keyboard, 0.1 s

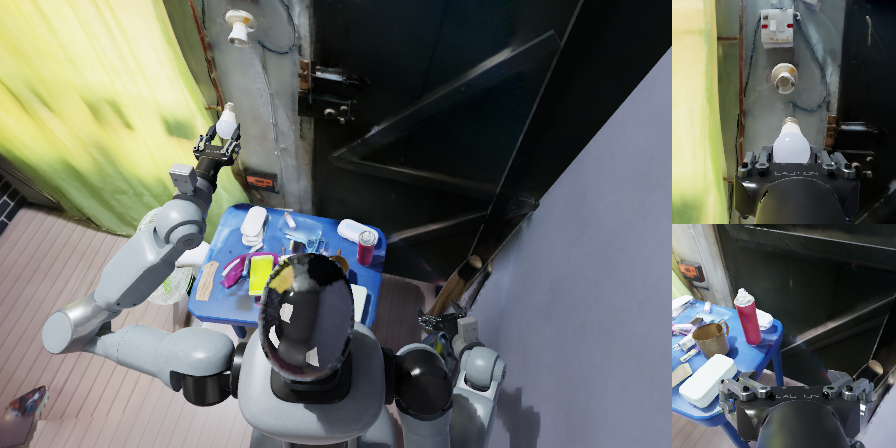R 308 1143 446, -16 60 78, 98 1 20, 101. L -256 668 715, 18 0 98, 98 0 -18, 50. Camera 1351, 1 84 54, 100 -1 0

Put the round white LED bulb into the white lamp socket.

L> d2 r5 w13 x42
